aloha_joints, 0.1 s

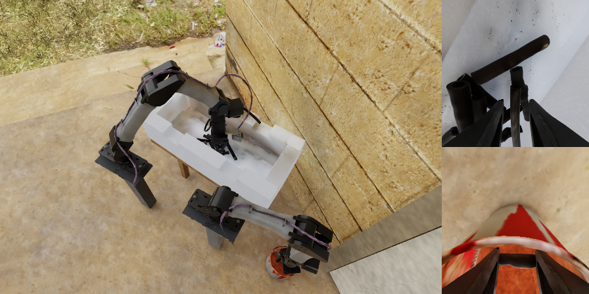R joints -82 180 84 13 -3 -27, 54 -551 101, 7 -11 -99, -82 -57 1, 39. L joints -39 131 83 -48 22 21, 258 -80 425, -29 -24 -93, -80 -47 37, 28. Camera -252 -374 1401, 45 26 -85, 50 -87 0
[-0.681, 2.280, 1.455, -0.829, 0.376, 0.359, 0.31, -1.439, 3.147, 1.463, 0.230, -0.054, -0.474, 0.44]

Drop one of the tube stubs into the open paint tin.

[-0.686, 2.297, 1.453, -0.823, 0.389, 0.355, 0.25, -1.437, 3.185, 1.470, 0.244, -0.060, -0.472, 0.56]
